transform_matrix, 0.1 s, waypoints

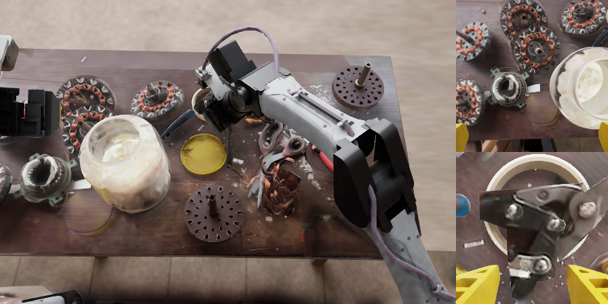R 465 60 40, 35 29 -89, 69 -72 4, 49. L 276 358 312, 47 2 -88, 0 -100 -2, 94. Camera -33 31 808, 46 2 -89, 3 -100 -1
right matrix: 0.631 0.691 0.353 0.465 0.627 -0.722 0.292 0.060 0.456 0.037 -0.889 0.040; gripper: 0.049
left matrix: 0.885 0.003 0.466 0.276 -0.005 -1.000 0.016 0.358 0.466 -0.016 -0.884 0.312; gripper: 0.094

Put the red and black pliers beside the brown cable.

right matrix: 0.647 0.684 0.338 0.435 0.633 -0.728 0.262 0.026 0.425 0.045 -0.904 0.075; gripper: 0.050
left matrix: 0.884 0.002 0.467 0.276 -0.006 -1.000 0.015 0.358 0.467 -0.016 -0.884 0.312
